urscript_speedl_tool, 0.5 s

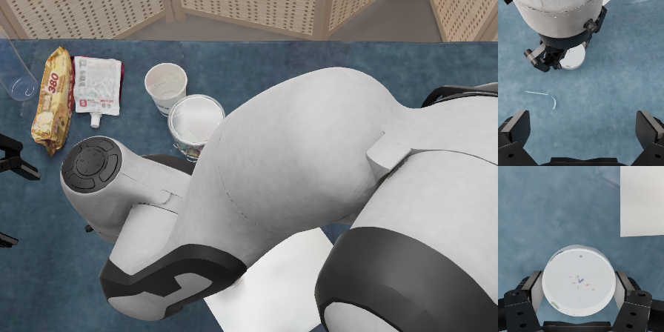R -172 875 235, 0 100 0, 50 0 -86, 56. L -302 691 234, 42 91 -7, -17 0 -99, 85. Camera 896, 0 92 39, 100 0 0

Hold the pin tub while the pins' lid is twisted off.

speedl(in_tool([0.001, 0.000, -0.001, 0.00, 0.00, 0.00]), a=5) # right
rq_move(1) # right
speedl(in_tool([0.000, 0.000, 0.000, 0.00, 0.00, 0.00]), a=5) # left
rq_move(1) # left
